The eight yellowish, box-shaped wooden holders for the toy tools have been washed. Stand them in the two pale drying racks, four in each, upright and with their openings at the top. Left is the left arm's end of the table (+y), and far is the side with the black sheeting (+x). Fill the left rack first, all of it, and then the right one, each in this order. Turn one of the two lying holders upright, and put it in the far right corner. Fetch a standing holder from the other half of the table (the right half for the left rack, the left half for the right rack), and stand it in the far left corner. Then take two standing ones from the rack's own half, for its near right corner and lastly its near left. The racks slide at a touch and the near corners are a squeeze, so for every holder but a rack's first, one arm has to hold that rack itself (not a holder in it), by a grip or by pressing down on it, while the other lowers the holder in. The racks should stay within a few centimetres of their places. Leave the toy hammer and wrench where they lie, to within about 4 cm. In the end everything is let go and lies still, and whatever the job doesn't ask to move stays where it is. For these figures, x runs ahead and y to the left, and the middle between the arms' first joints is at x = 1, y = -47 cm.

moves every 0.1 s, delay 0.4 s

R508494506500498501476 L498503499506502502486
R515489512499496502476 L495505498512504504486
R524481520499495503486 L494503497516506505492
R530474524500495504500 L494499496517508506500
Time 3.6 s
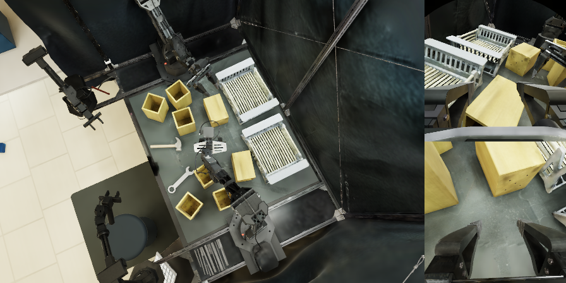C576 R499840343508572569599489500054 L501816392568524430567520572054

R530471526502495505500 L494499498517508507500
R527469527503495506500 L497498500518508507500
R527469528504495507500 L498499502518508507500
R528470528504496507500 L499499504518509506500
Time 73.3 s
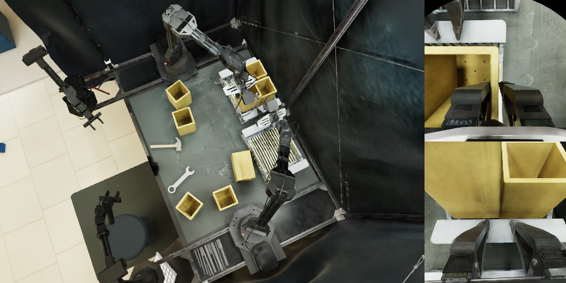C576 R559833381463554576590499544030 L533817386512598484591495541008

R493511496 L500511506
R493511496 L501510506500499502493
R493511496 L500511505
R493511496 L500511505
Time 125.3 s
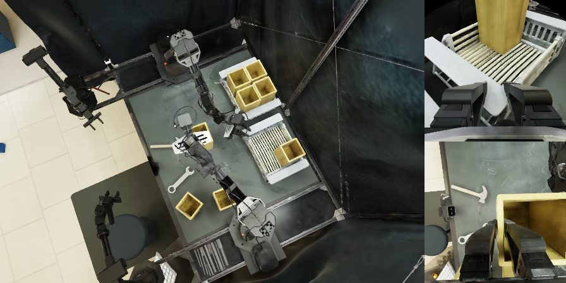C576 R477787325483591539593502536007 L545834345583544466538500592020

R538492487498499499494 L498514504502499503500
R539495489 L498514504502499503500
R540498490 L498515505502499503500
R541502492 L498515505502499503500
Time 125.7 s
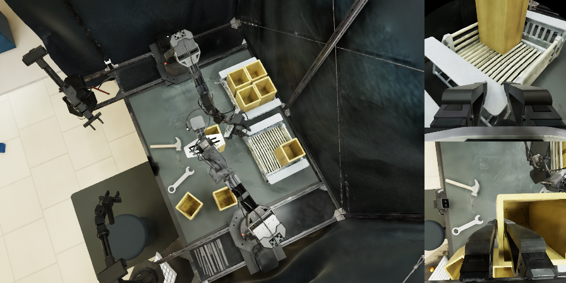C576 R489780321483590539593502536007 L545834345583544466538500592020

R540503493 L498515505502499503500
R540506496498501499494 L498514504502500503500
R540507498497500499494 L498515505502500503500
R539509500497500499494 L497515504502500503500
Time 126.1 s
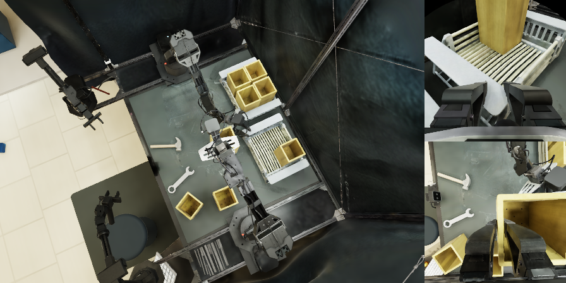C576 R503776317483590540593501538007 L545834345583544466538500593020

R539510503 L497515504502499503500
R538513506498500500494 L497514504502499503500
R537514509 L497515505502499503500
R536515513498499500494 L498514504502499503500
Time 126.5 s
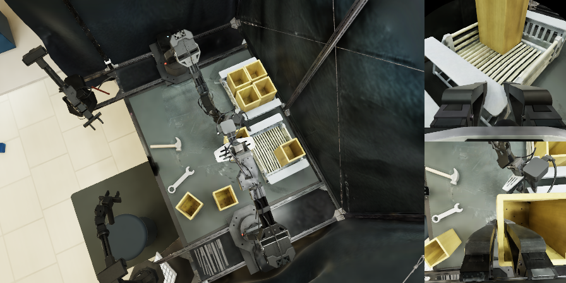C576 R517775317484590540592499538007 L545834345583544466538500592020

R535517515 L497514504502500503500
R532521519497499501494 L498515505502499503500
R531522522497499502494 L497514504502500503500
R528522525498499502494 L497515504502500503500
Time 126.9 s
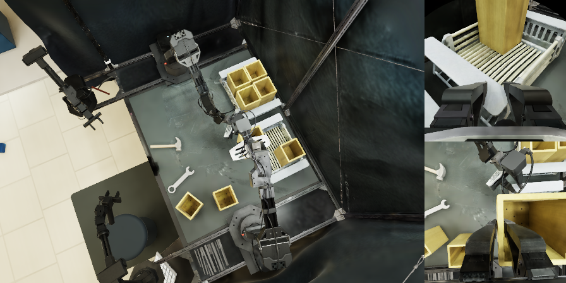C576 R532776319485590540592497539007 L545834345583544466538500592020

R526520527 L497514504502499503500
R523522528499499503494 L497514504502500503500
R522525529500498503494 L498514504502499503500
R523529525499499503494 L497514504502500503500
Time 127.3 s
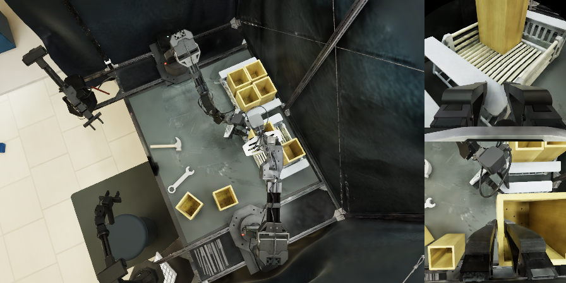C576 R544781325486591540591497541007 L545834345583544466538500592020

R524531522499500503494 L498514504502499503500
R523532517498501503494 L498514504502499503500
R521530513498501503494 L497514504502499503500
R515525508498501503494 L498515505502499503500
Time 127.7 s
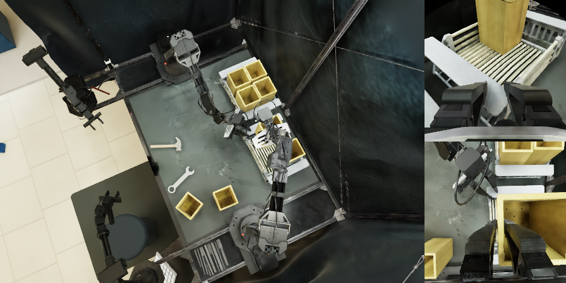C576 R553787333484590540590497543007 L545834345583544466538500592020

R511524505498501503494 L498514504502499503500
R509523503497501503494 L497515504502500503500
R508523502497501503494 L498514504502499503500
R507521501497501503494 L497515504502500503500
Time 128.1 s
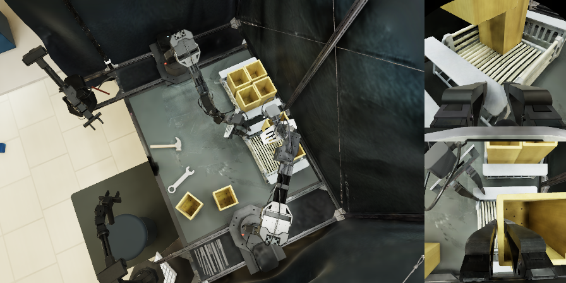C576 R561794339484590540590497543007 L545834345583544466538500592020

R504517501498500502494 L497515504502500503500
R503516500497500502494 L498514504502500503500
R502515501498500503494 L498514504502499503500
R503516500497501503494 L498514504502499503500
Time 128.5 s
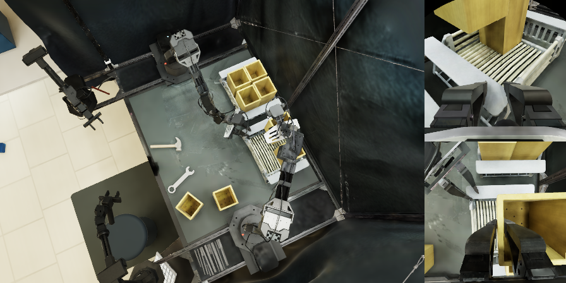C576 R566799340484590539590498543007 L545834345583544466538500593020

R504517500497501503494 L497515504502500503500
R503516500498501503494 L498515504502499503500
R501513500498501503494 L497514504502499503500
R499511499498501502494 L497515504502500503500
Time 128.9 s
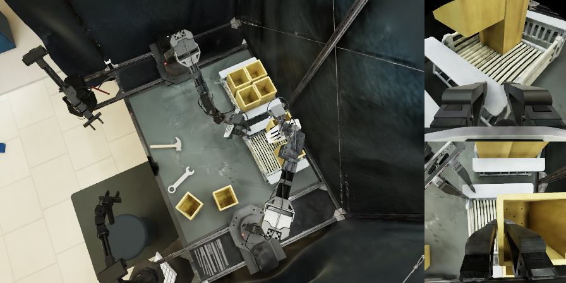C576 R567801341483591539590498543007 L545834345583544466538500592020

R497510499498500502494 L498515504502499503500
R497510499498500502494 L498515505502499503500
R497510498498500502494 L497515504502500503500
R498510498498501502494 L498515505502499503500
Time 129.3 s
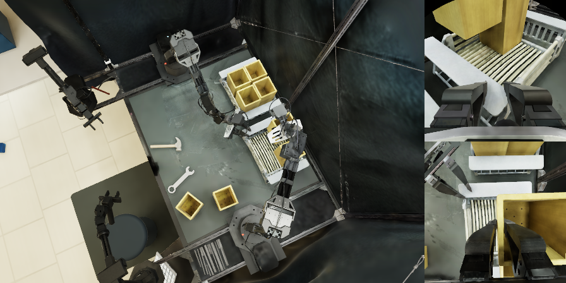C576 R569803341483591539590498543007 L545834345583544466538500592020

R497507499 L498515505502499503500
R498503500 L498514504502500503500
R499503500 L498515505502500503500
L497515504502499503500
L497514504502499503500
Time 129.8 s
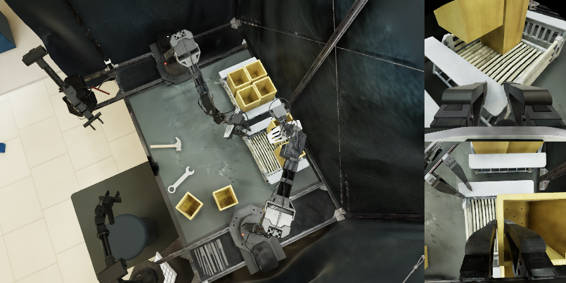C576 R569805341483591538591499542007 L545834345583544466538500592020

L497515504502499503500
L497515504502500503500
R501508500 L498515505502499503500
R502517499501500501494 L497514504502500503500
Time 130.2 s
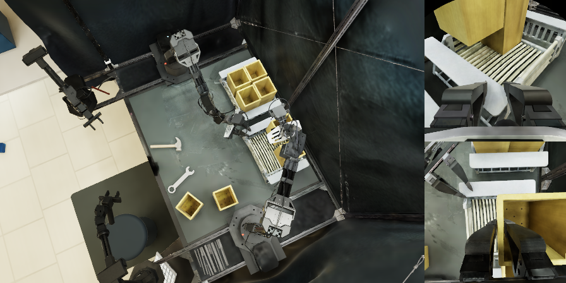C576 R569806341482591537591500542007 L545834345583544466538500592020

R502527499 L497515504502500503500
R503531499 L497514504502500503500
R502522500 L498514504502499503500
R502520500 L497514504502500503500
R502519500 L498515505502499503500
R503518500 L497514504502499503500
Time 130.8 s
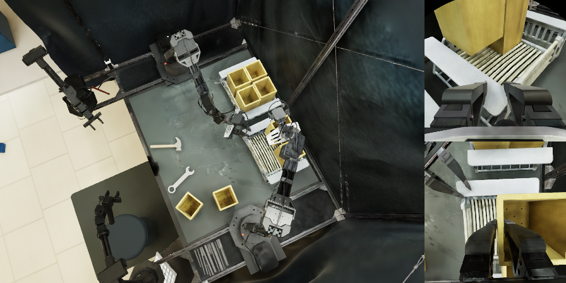C576 R569812341481591538591501542007 L545834345583544466538500592020

R503516500 L498514504502499503500
R503513501 L497515504502500503500
R503511501 L497514504502500503500
R502508501 L497514504502500503500
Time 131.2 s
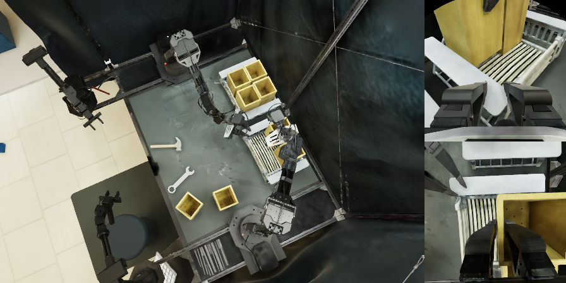C576 R569819341481590538591501542007 L545834345583544466538500592020

R502507500 L498515505502499503500
R503507500 L498514504502499503500
R503507501 L497515504502500503500
R503506500 L497514504502499503500
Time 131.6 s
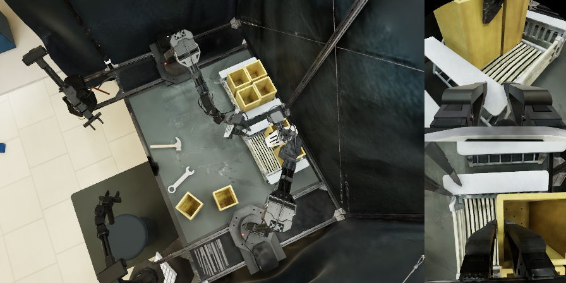C576 R570824341481590538591501542007 L545834345583544466538500592020

R503505500 L498514504502500503500
R503504499 L498514504502499503500
R503503500 L497514504502500503500
R503502500 L497515504502500503500
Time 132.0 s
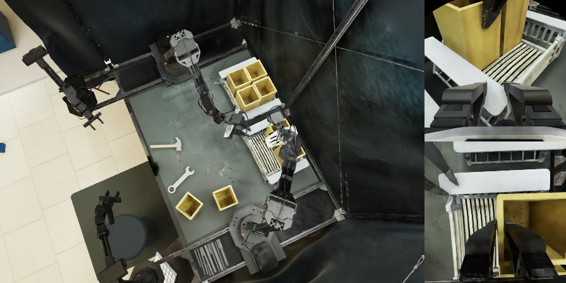C576 R571826342481590538591501542007 L545834345583544466538500592020

R502502499 L497514504502500503500
R503501499 L498514504502499503500
R503502499 L497514504502500503500
R503502499 L497514504502500503500
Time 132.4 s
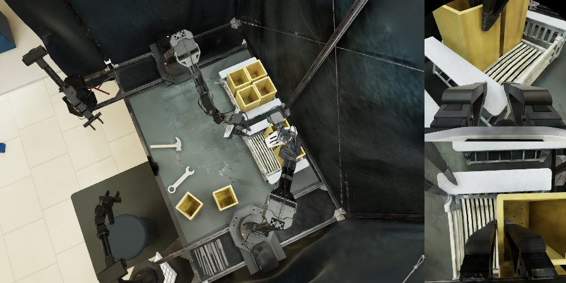C576 R571827342481590538591501542007 L545834345583544466538500592020

R503502499 L497514504502500503500
R502501499 L497514504502500503500
R502501499 L497514504502500503500
R503501499 L497514504502500503500
R502501499 L497514504502500503500
R502500499499500500514 L497514504502500503500
R502501499499500500512 L497514504502499503500
R502500500500500500509 L497514504502499503500
R497498500 L497514504502500503500
R496486501500499500508 L498515505502499503500
R496476501500499501508 L497514504502499503500
R498463502501500500505 L497514504502500503500
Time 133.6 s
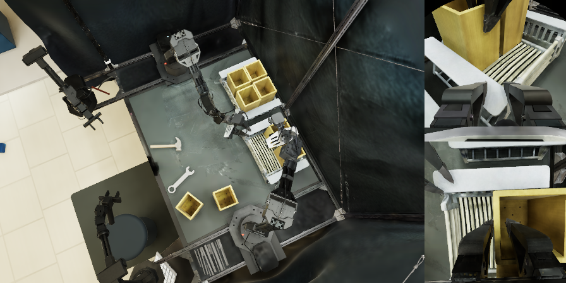C576 R572828342482591538591501542018 L545834345583544466538500592020

R498456503 L498515505502499503500
R494459497500500498514 L497514504502500503500
R489462491498500497514 L497515504502500503500
R481470481496500496508 L497515504502500503500
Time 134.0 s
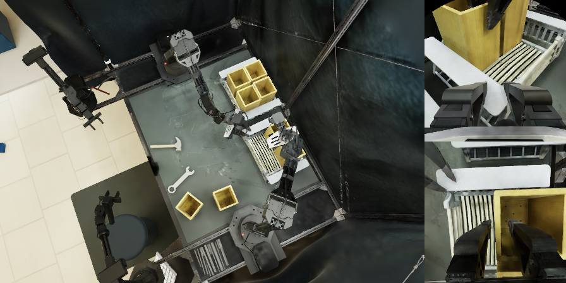C576 R572825341481591536591503542025 L545834345583544466538500592020

R475477475495500495500 L497514504502500503500
R473486470495500496500 L497514504502500503500
R472492467495499497500 L498514504502499503500
R472497466495499497500 L497514504502500503500
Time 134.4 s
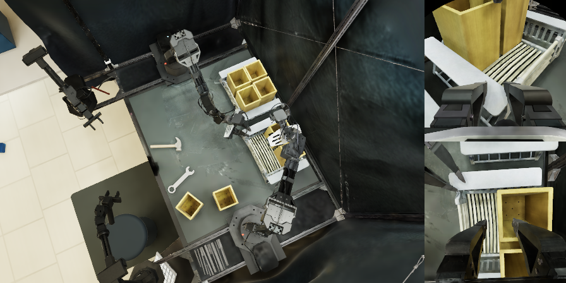C576 R571815338483593533591502541039 L545834345583544466538500592020

R473498466495500497500 L497514504502499503500
R473500466495500497500 L498514504502499503500
R474501466495500497500 L498514504502499503500
R473501465495499497500 L497514504502499503500
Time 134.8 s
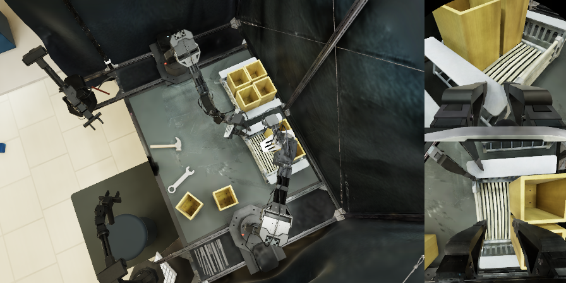C576 R563811328487595527592501540039 L545834345583544466538500592020

R474503465495499498500 L497515504502500503500
R474504465495500498500 L497515504502500503500
R475505465495500498500 L498514504502500503500
R475504465495499497500 L497515504502500503500
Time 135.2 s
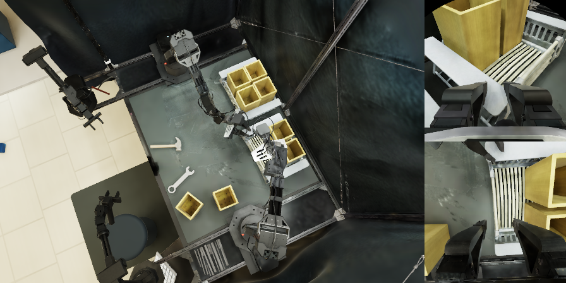C576 R555811317491597522592500539039 L545834345583544466538500593020

R475505465495499497500 L497514504502500503500
R476506465495499498500 L497515504502500503500
R476506465494500498500 L497514504502499503500
R477506465494500498500 L497514504502500503500
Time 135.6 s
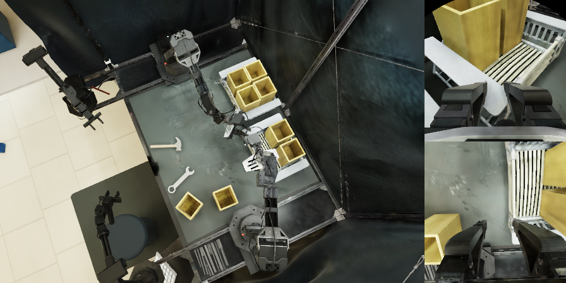C576 R546812305493598516592500538039 L545834345583544466538500592020

R477507465494499497500 L497514504502500503500
R478507465495499497500 L497514504502499503500
R480507468495499497500 L497514504502500503500
R486505476496499498500 L497514504502499503500
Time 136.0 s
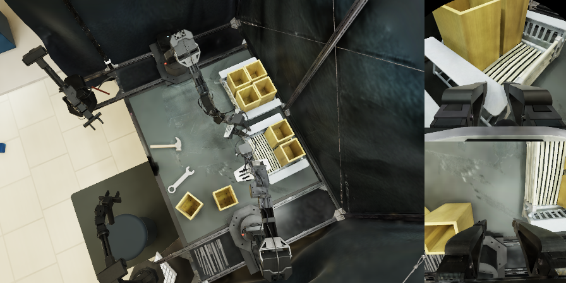C576 R538814293495599511593501537039 L545834345583544466538500592020

R489505481496499498500 L497514504502499503500
R491505483497500498500 L497515504502500503500
R490505484497499498500 L498514504502500503500
R492504486497499499500 L497515503502500503500
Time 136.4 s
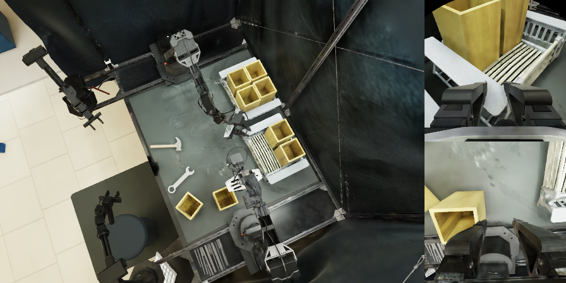C576 R530816282497600506593501537039 L545834345583544466538500592020

R495503490 L497514504502500503500
R496503491 L497514504502500503500
R495503492 L497514504502500503500
R495503491498500499500 L497514504502500503500
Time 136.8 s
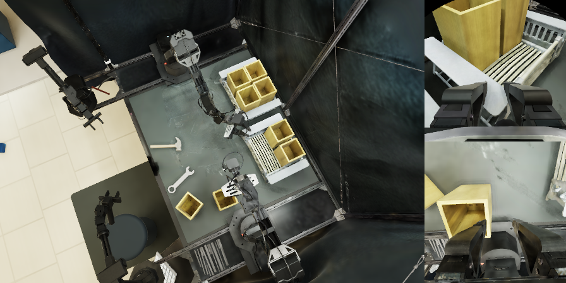C576 R527817277498600503593501537039 L545834345583544466538500592020

R495504490498499498500 L497514504502500503500
R495503491 L498515505502499503500
R497503493 L497514504502500503500
R499502496 L497514504502500503500
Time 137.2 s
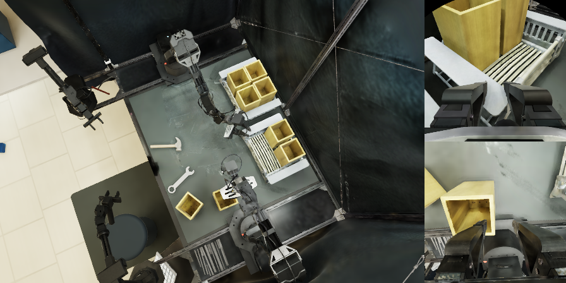C576 R526817274498600502593501537039 L545834345583544466538500592020

R500502498 L497514504502500503500
R500502498 L498514504502499503500
R500502498 L497514504502500503500
R500502498 L498514504502499503500
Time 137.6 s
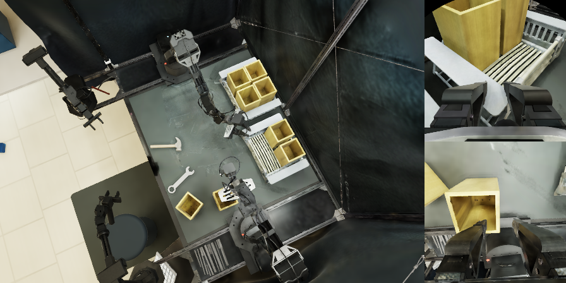C576 R524817272498600502593501538039 L545834345583544466538500592020

R500502499 L497514504502500503500
L498515505502499503500
L497514504502499503500
L497514504502500503500
L498514504502500503500
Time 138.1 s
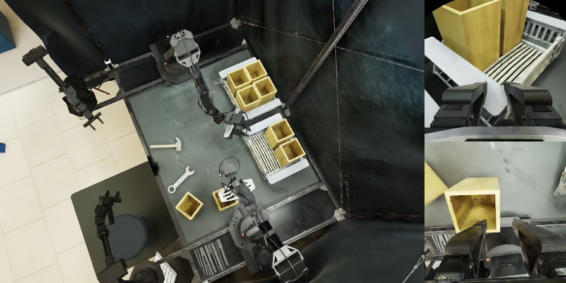C576 R524817271499600501593501538039 L545834345583544466538500592020

L497514504502499503500
L498514504502500503500
R500515500 L497515504502500503500
R500530500 L497514504502499503500
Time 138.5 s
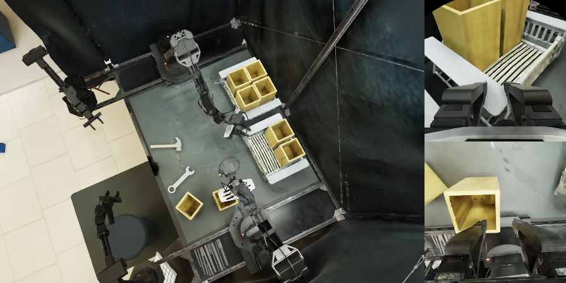C576 R524818271499600501593501538039 L545834345583544466538500593020

R500527500 L497514504502500503500
R500529500 L497514504502500503500
R500534501 L497514504502500503500
R500527501 L497514504502500503500
R500515501 L497514504502500503500
R500507500 L498514504502499503500
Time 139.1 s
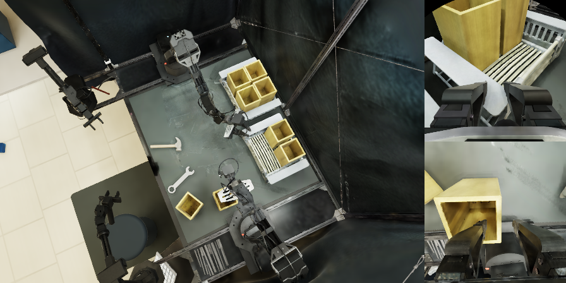C576 R524827271499600500592501538039 L545834345583544466538500592020

R501503500 L497514504502500503500
L498515505502499503500
R500499501 L497514504502500503500
R500498501 L497514504502500503500
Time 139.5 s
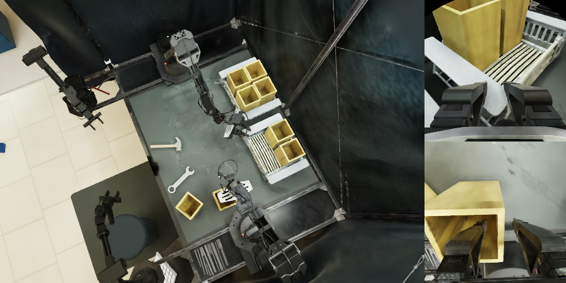C576 R524834271499600500592501538039 L545834345583544466538500592020

R500498501499501500461 L497514504502500503500
R500498501500501500461 L497514504502500503500
R499498502500501501475 L497514504502500503500
R500498503501501501494 L497514504502500503500
R500498503501500501494 L497514504502500503500
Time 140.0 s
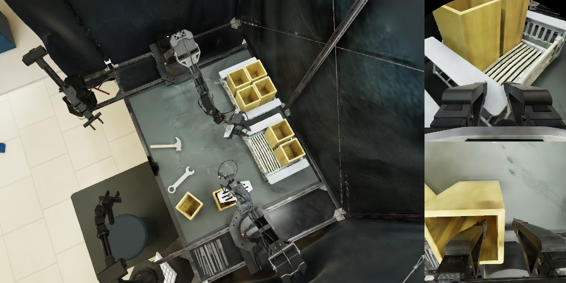C576 R524834271499600500592501538032 L545834345583544466538500593020

R499498503501500501494 L497514504502500503500
R499486503 L497515504502500503500
R499474502 L497514504502500503500
R500460501 L497514504502499503500
R499452501 L497514504502499503500
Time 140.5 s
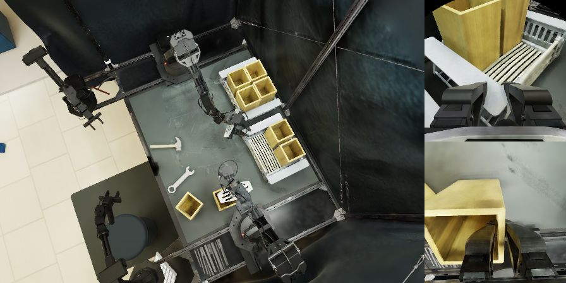C576 R524834271500600499593501538007 L545834345583544466538500592020

R499466501 L497515504502500503500
R499483500 L498514504502500503500
R499494500 L497514504502500503500
R499497501 L497514504502500503500
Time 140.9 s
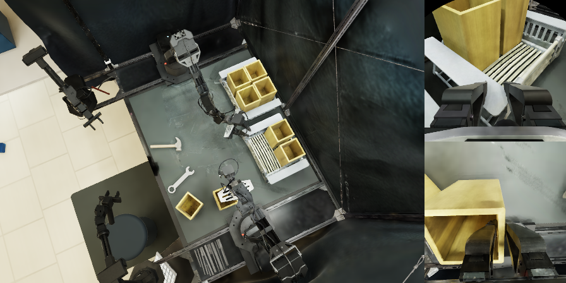C576 R524825271500600499593501538007 L545834345583544466538500592020

R499497501 L497514504502500503500
R499498501 L497514504502500503500
R499498500 L498514504502499503500
L497514504502499503500
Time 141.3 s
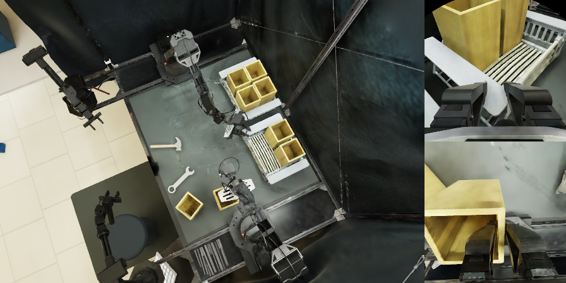C576 R524819271500600499593501537007 L545834345583544466538500592020

L497514504502499503500
L497515503502500503500
L498514504502499503500
L498515504502499503500
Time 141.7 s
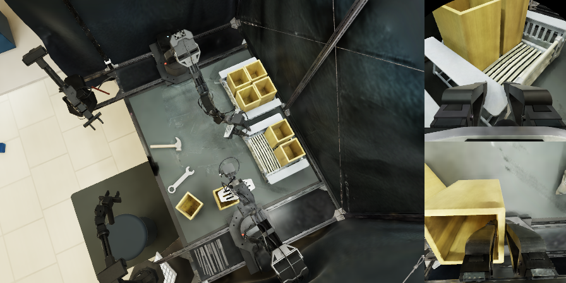C576 R524819271499600500593501538007 L545834345583544466538500592020

R505497505500507500494 L498514504502499503500
R512493510500513499494 L497515504502500503500
R518490515500519499494 L497515504502500503500
R521489517500522500494 L498514504502500503500
R522490517499523500494 L497515504502500503500
R522490517499523500494 L498514504502500503500
R522490516499523499494 L497514504502500503500
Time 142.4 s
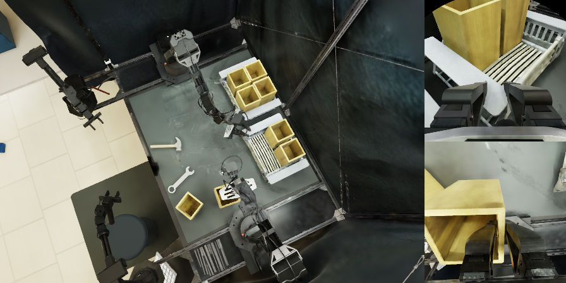C576 R526817273499600500595501530007 L545834345583544466538500593020

R522489517499523500494 L497514504502499503500
R523489517500522500494 L497514504502500503500
R523490517500523500494 L497515504502500503500
R523490517500523500494 L497514504502500503500
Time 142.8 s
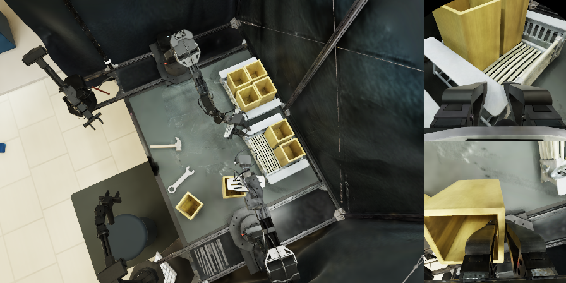C576 R534813279499600500600501503007 L545834345583544466538499592020

R523491517499523500494 L497514504502499503500
R523491516499522500494 L497514504502499503500
R524492516499522500494 L497514504502499503500
R524494516499522500494 L497514503502500503500
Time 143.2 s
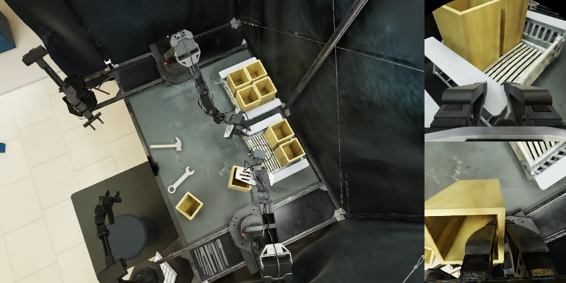C576 R542809285499600501597502477007 L545834345583544466538499592020

R525495515500523500494 L498514504502499503500
R525497515500523500494 L498515504502499503500
R526499514499523500494 L497514503502500503500
R528502513499523500494 L497515504502499503500
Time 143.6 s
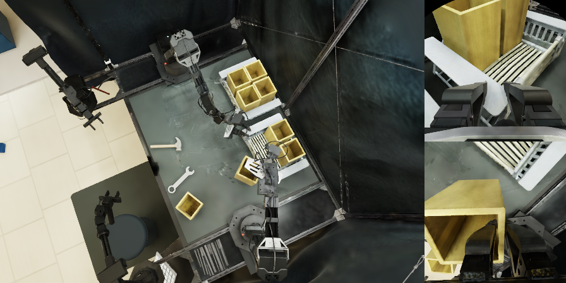C576 R550806290499600501588502452007 L545834345583544466538500593020

R527504511499521500494 L498514504502499503500
R520504507500515500494 L497515504502500503500
R516504506500512500494 L497515504502500503500
R514504505500511500494 L498514504502500503500
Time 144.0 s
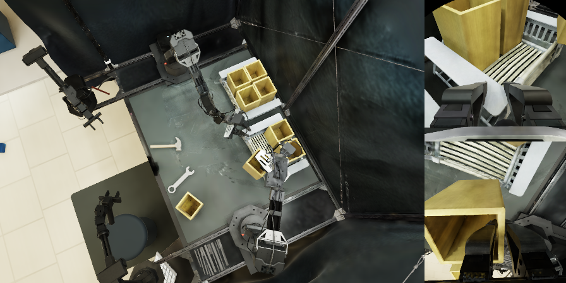C576 R560805296498600501569502427007 L545834345583544466538500593020

R514504505500511499494 L498514504502499503500
R513504504500509499494 L497514504502500503500
R509503503500506499494 L497514503502500503500
R508502502500506500494 L498514504502499503500
